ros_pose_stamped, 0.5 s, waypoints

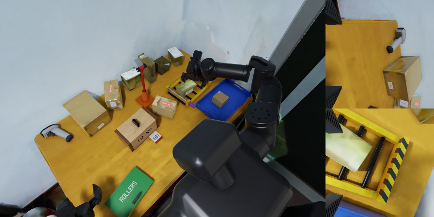R 479 -520 96, 15 -32 -94, -89 -45 1, 108. L 376 348 142, 79 -21 -58, -26 -97 -1, 108. Camera 21 188 1002, 41 -38 -83, -68 -73 0
right_pose: {position: {x: 0.4792, y: -0.5204, z: 0.0957}, orientation: {x: 0.838, y: -0.517, z: 0.147, w: 0.097}}
right_gripper: {position: 0.1078}
left_pose: {position: {x: 0.3761, y: 0.3477, z: 0.1421}, orientation: {x: 0.881, y: -0.116, z: 0.455, w: 0.057}}
left_gripper: {position: 0.1078}

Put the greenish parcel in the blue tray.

right_pose: {position: {x: 0.5190, y: -0.5015, z: 0.0965}, orientation: {x: 0.668, y: -0.724, z: 0.117, w: 0.127}}
right_gripper: {position: 0.1074}
